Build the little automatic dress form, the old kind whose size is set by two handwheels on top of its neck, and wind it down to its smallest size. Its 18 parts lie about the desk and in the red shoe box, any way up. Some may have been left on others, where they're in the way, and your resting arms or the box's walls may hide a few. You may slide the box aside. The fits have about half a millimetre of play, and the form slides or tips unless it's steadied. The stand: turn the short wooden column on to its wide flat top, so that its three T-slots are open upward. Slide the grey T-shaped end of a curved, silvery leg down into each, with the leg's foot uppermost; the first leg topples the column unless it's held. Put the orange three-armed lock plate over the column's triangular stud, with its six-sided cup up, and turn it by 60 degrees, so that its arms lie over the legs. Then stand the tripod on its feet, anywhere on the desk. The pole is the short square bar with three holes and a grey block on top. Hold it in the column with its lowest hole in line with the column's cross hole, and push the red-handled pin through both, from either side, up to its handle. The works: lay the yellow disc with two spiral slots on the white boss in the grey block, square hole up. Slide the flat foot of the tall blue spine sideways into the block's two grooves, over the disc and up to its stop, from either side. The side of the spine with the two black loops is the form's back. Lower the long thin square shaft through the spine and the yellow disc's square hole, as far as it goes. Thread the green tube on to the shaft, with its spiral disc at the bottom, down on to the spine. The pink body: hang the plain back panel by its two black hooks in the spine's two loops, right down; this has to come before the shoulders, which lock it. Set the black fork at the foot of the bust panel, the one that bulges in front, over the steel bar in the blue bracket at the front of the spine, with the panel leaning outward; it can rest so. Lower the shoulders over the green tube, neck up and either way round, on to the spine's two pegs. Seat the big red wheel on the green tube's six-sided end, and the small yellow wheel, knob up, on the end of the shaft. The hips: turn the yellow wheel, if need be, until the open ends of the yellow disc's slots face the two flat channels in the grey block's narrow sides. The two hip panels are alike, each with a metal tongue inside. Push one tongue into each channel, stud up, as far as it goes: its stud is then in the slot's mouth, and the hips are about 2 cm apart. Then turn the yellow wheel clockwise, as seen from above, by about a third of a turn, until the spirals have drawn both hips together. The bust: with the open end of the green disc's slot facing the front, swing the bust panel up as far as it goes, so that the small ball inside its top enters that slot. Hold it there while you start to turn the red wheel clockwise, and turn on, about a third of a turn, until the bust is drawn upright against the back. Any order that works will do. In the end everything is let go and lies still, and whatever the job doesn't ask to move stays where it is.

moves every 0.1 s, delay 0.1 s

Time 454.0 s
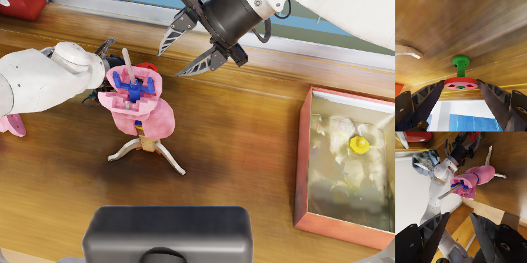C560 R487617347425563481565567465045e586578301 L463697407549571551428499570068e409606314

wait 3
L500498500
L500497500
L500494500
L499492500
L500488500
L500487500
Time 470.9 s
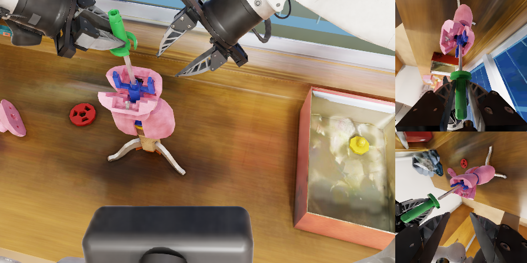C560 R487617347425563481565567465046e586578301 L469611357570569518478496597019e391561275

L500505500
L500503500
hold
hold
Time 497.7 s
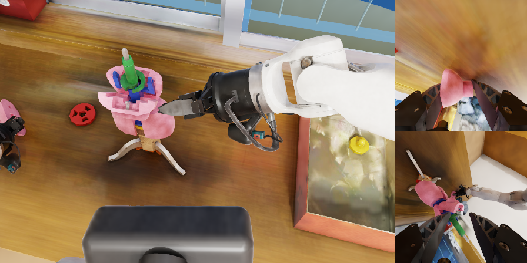C560 R486634339413548513455436437044e605591284 L374709374483568571418531452047e382598288

R511508493491497509500
R511508492491497509500
R510508493492498508500
R509507494492499508500
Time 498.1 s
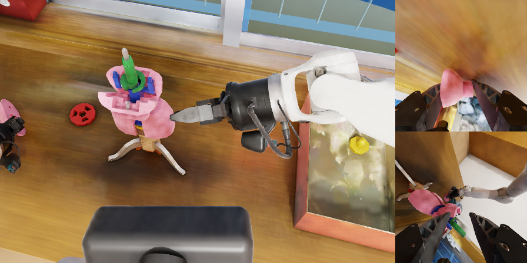C560 R491636336407537504468424444044e607596281 L374709374483568571418531452047e382598288

R509506494493499507500
R508506495494498506500
R506505495495498505500
R506506496495499504500
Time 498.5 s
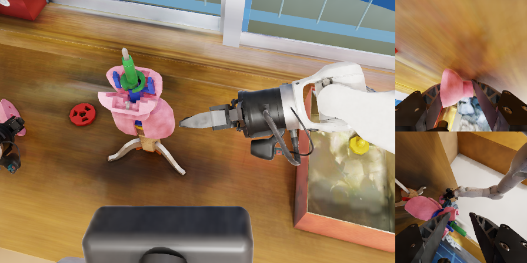C560 R494638333404527498478416450044e608599279 L374709374483568571418531452047e382598288

R506505496495499505500
R505504496496499504500
R504504497496499503500
R504503497496499504500
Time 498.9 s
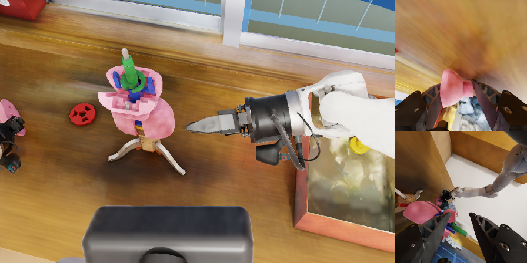C560 R496639332402520495484412455044e608600279 L374709374483568571418531452047e382598288

R503503497497499503500
R503503497498499502500
R503502498498499502500
R503503498497500502500
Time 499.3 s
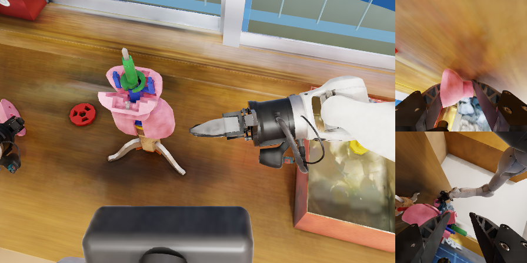C560 R497640331401515493489410458044e608601279 L374709374483568571418531452047e382598288

R502503497497500502500
R503502497497499503500
R503502498498499503500
R502503498498499502500
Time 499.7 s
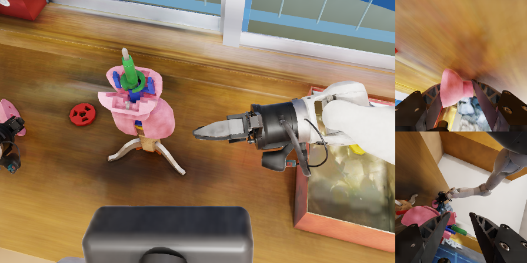C560 R499641330401511492493408461044e609602278 L374709374483568571418531452047e382598288

R502502497498499502500
R502502497497499502500
R502503497497499503500
R502502498498499502500
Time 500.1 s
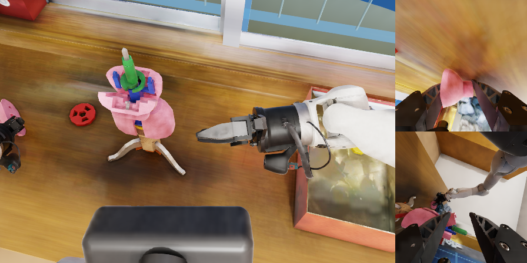C560 R500641329401507491496407464044e608603279 L374709374483568571418531452047e382598288

R501502499
hold
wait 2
L501494500
L501487500
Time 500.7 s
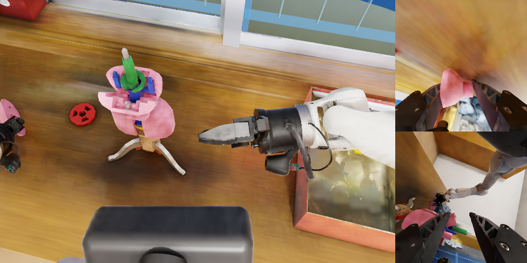C560 R500642328401506490498406465044e608603279 L374709374483568571418531452047e382597287

L509476495502506500490
L518470490503512501490
L526475487504515500490
L530481486505517500490
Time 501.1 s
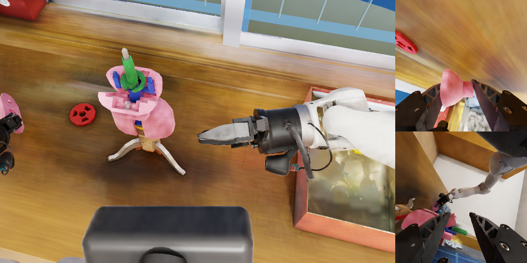C560 R500642328401506490498406465044e608603279 L379699372491566575412531463047e379591281

L517491490503510500490
L517490491503510501490
L525485488505515501490
L529484485505517501490
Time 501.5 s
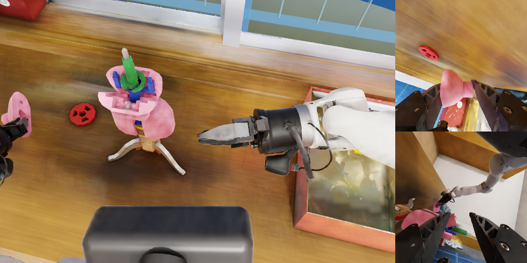C560 R500642328401506490498406465044e608603279 L388693367506561579406531483047e379586277

L529484485505518502490
L529485485505518502490
L529485485505518502490
L529485485505518502490
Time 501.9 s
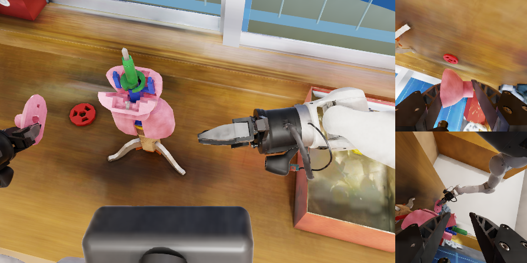C560 R500642328401506490498406465044e608603279 L400687361525555579405529511047e380581276

L529485485506517502490
L529486484506517502490
L530487483505518502490e508489508
L530487484505518502490e508489508
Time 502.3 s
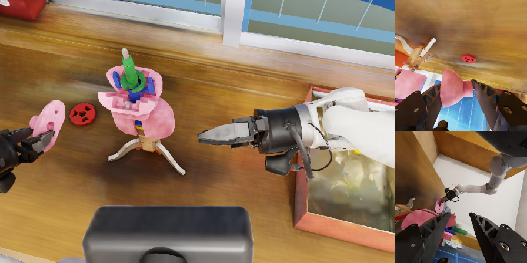C560 R500642328401506490498406465044e608603279 L413680355544550575410523537047e382576277

L530488483505518502490
L530488483505517503490
L530487483505517503490
L517492490503510501490e498498493
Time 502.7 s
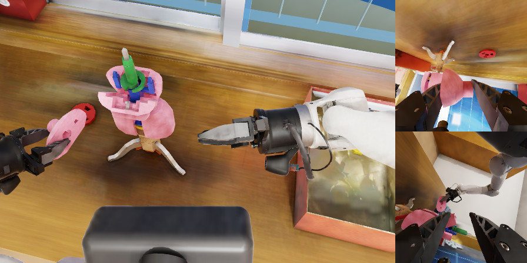C560 R500642328401506490498406465044e608603279 L425675348561546565423516561047e385572280

L517493490503510501490e495500490
L525490487506514502490
L519492492504510502490
L519493491503510502490
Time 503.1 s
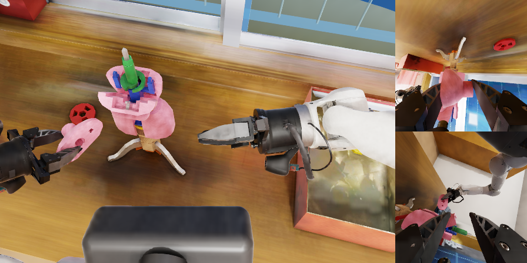C560 R500642328401506490498406465044e608603279 L434671343570544556434510575047e386571278

L526490486505514503490e497498491
L519492491504510502490e492502486
L520491493505509501490
L527489489506514502490
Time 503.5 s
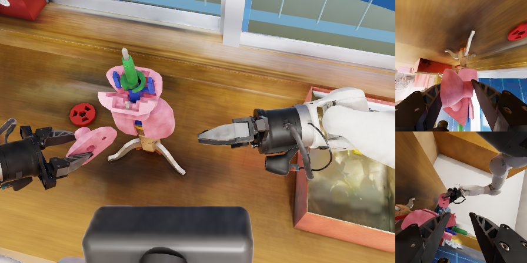C560 R500642328401506490498406465044e608603279 L442668338577544547447503585047e385569276

L521491491504510501490
L520492491504510502490e497500493
L527489488506514503490e497500493
L522489493505510501490
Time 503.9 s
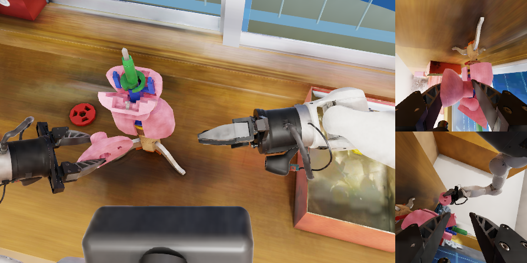C560 R500642328401506490498406465044e608603279 L451665334582544535463495593047e386568276

L522490493504509502490
L528488491506512503490
L523489493505510502490e500499499
L523490493505510502490e500500500
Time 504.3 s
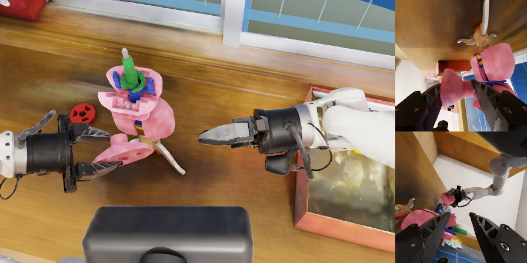C560 R500642328401506490498406465044e608603279 L461660330586545526478487597047e387566276

L529486493507513502490
L525488494506510502490
L524489495506509502490
L526487494506511502490
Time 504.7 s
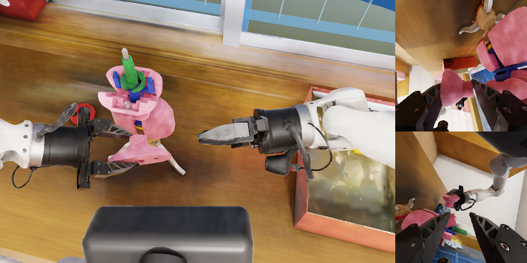C560 R500642328401506490498406465044e608603279 L471655328587546517493478597047e389565277

L525487495506510502490
L513494497503506502490
L511494498502504501490
L512494498503505501490
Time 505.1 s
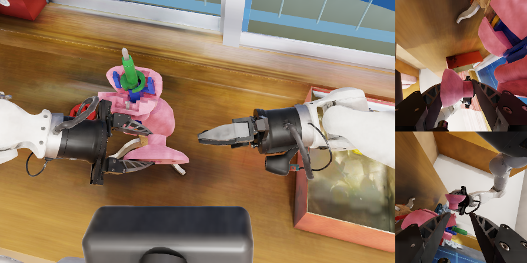C560 R500642328401506490498406465044e608603279 L479651326588547510505471596047e392562279

L513493498503505501490
L510495499502504501490
L508496499502503501490
L507497499502503501490
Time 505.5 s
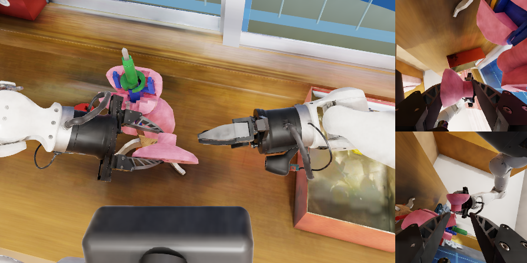C560 R500642328401506490498406465044e608603279 L484649326587548506511467594047e394561281

L507496499502502501490
L506497499502502501490
L506496499501503500490
L505497499
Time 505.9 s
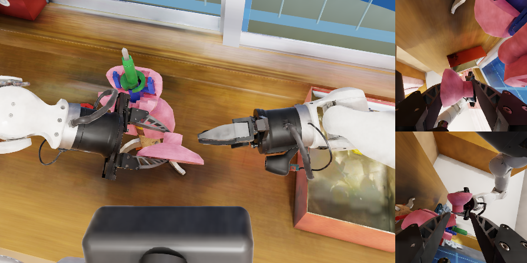C560 R500642328401506490498406465044e608603279 L487647325587549505515465593047e395559282

hold
hold
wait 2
R495501500500501500500
R490501499500502500500
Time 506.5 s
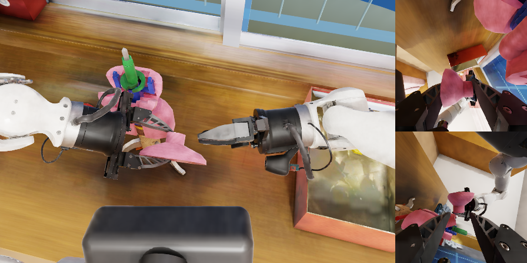C560 R500642328401506490497406465044e608603279 L488647325587549504516465592047e396559282

R488501498501502500500
R493501498
R493501499
R492501500
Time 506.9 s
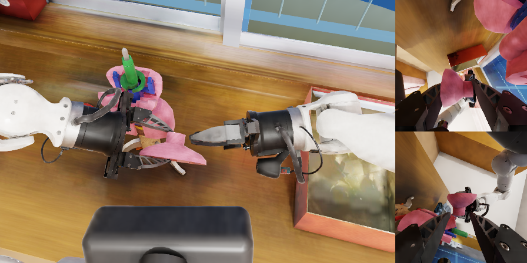C560 R496642328401507492497407464044e608604280 L488647325587549504516465592047e396559282

R492501499
R493501499
R493500499
R493500500500501500500
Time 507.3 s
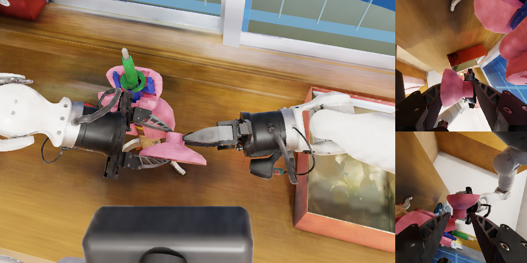C560 R493643328401507492497407464044e607604282 L488647325587549504516465592047e396559282

R494501500
R495501499
R496500499
R496500500
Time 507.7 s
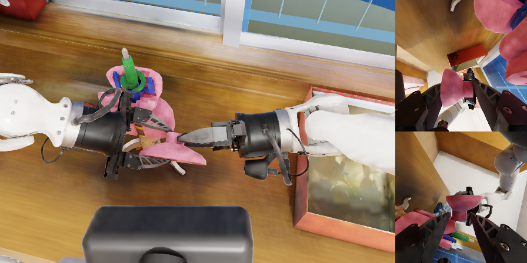C560 R491643328400507493496407464044e606604283 L488647325587549504516465592047e396559282

R496500500
R496500500
R495500500
R495501500
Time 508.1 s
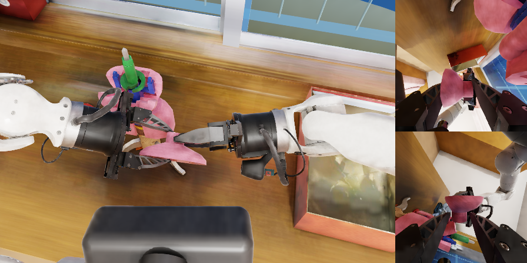C560 R490643328400507493496407464044e606604284 L488647325587549504516465592047e396559282

R496501499
R496500500
R495500500
R495500500
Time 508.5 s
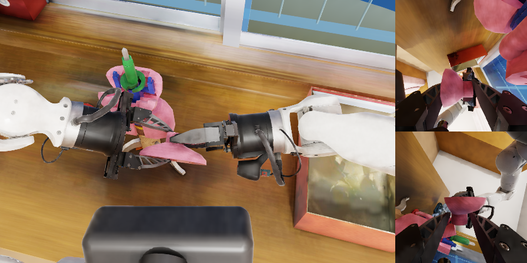C560 R488643328400507493496407464044e605604285 L488647325587549504516465592047e396559282

R497500500
hold
hold
R500500500500501500460
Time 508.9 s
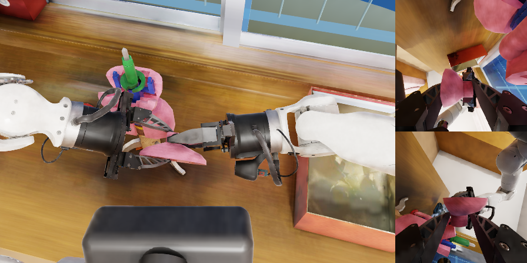C560 R487643328400507493496407464044e605604286 L488647325587549504516465592047e396559282

R500500500500501500460
R501500500500500500468
R501501500500500500468
R501501500500500500468
hold
R500500500
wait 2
L500500500501500500514
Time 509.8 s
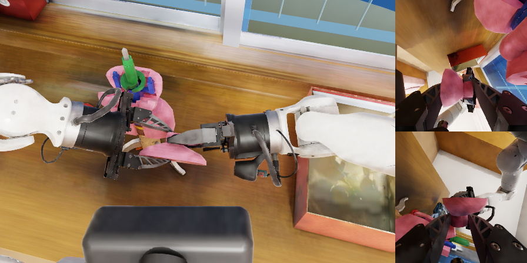C560 R487643327400507493496407464033e605604285 L488647325587549503516465592047e396559282

L500500500501500500510
L500500500500500500508
hold
hold
